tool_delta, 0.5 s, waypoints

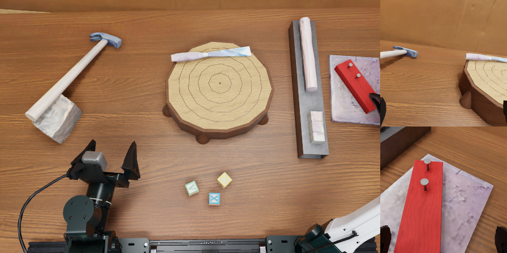R 547 812 394, -30 54 79, 90 -12 43, 87. L -187 721 204, 13 11 99, 98 -19 -11, 98. Camera 900, -1 94 33, 100 1 0

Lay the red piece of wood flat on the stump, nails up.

R462474542506495512501 L500500500500500500500
